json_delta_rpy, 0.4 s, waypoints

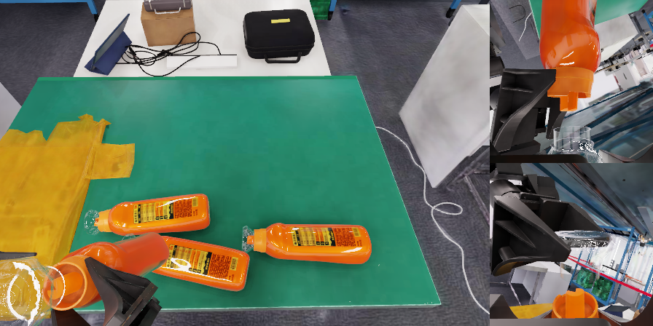R 184 96 364, 51 79 35, 71 -61 35, 49. L 154 94 451, 32 -87 -39, 91 16 38, 60. Camera 108 -92 715, 58 0 -81, 2 -100 1

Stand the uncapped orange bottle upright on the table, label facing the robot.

{"right": {"position": {"x": 55.2, "y": -65.4, "z": -21.5}, "rotation": {"roll": 1.0, "pitch": 3.7, "yaw": -4.7}, "grip": 0.10}, "left": {"position": {"x": 37.6, "y": 23.2, "z": -47.8}, "rotation": {"roll": 11.8, "pitch": -20.9, "yaw": -5.2}, "grip": 0.27}}
